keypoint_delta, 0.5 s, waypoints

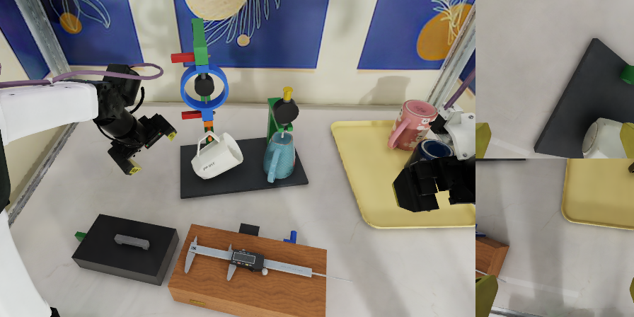R 294 364 283, -7 89 45, 99 0 14, 93. L -211 507 523, 19 91 38, 72 -39 57, 93. Camera 606, -1 71 70, 100 1 0

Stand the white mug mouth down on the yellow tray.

R500500500 L497496530516516464575492403
